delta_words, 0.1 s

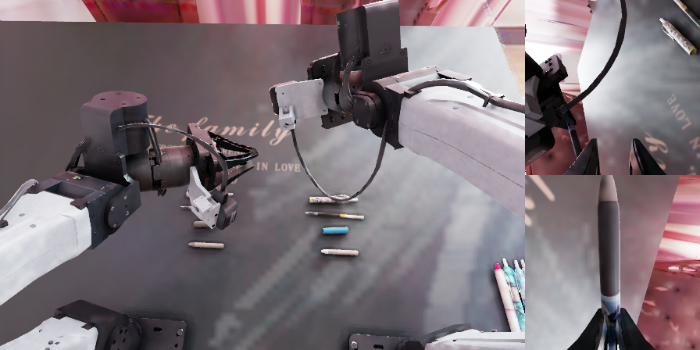R 81 417 359, -25 69 68, -23 -72 65, 9. L -38 409 216, 88 37 29, -26 90 -35, 21. Camera 557, -3 91 42, 100 3 0

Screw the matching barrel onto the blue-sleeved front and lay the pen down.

R right 45 down 37 away 13 tipnear 13 cw 6 tipright 8 close 9 L left 16 down 13 near 15 tipnear 15 ccw 7 tipleft 5 open 1
